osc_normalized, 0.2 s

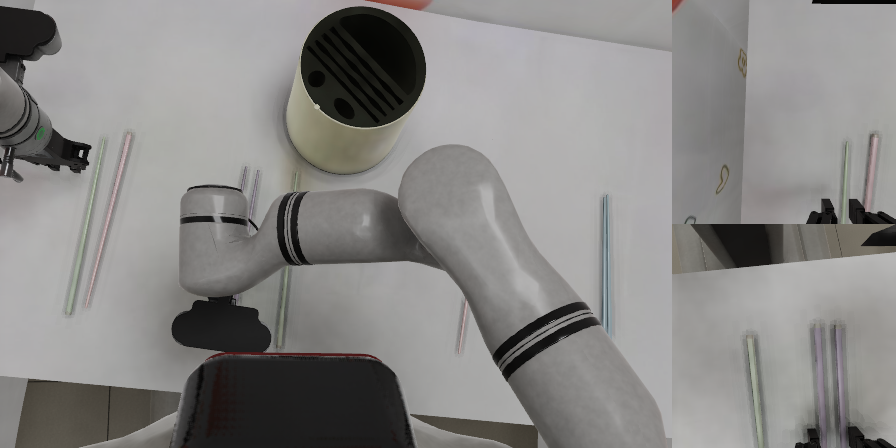R 217 61 19, 0 0 -100, 16 99 0, 32. L 337 271 69, -1 0 -100, -9 -100 0, 19. Camera 144 11 905, 14 -9 -99, 0 -100 9

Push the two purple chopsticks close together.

[0.002, -0.003, -0.028, 0.000, 0.000, 0.000, -0.12, 0.000, 0.000, 0.000, 0.000, 0.000, 0.000, 0.39]
